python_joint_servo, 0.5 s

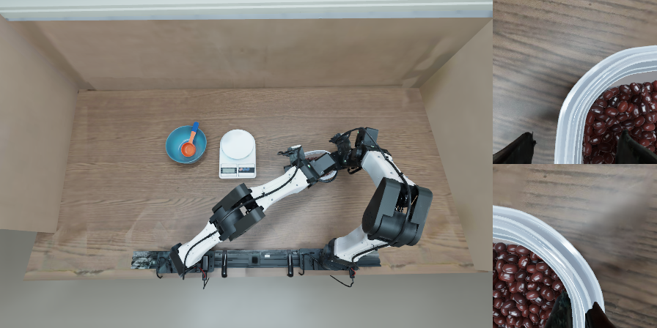R joints -16 104 61 -31 -18 -28, 367 -309 62, 34 24 -91, 25 -95 -16, 6. L joints -59 136 111 -48 -22 -70, 329 -162 64, 47 -2 -88, 21 -97 13, 45. Camera 38 26 912, 35 1 -94, -2 -100 -1
right.servo_j([-0.279, 1.821, 1.063, -0.537, -0.319, -0.480])
right.gripper.move(0.006)
left.servo_j([-1.021, 2.377, 1.936, -0.838, -0.390, -1.214])
left.gripper.move(0.045)

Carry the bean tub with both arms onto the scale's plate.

right.servo_j([-0.271, 1.812, 1.045, -0.552, -0.304, -0.485])
right.gripper.move(0.000)
left.servo_j([-1.017, 2.374, 1.928, -0.837, -0.378, -1.211])
left.gripper.move(0.000)
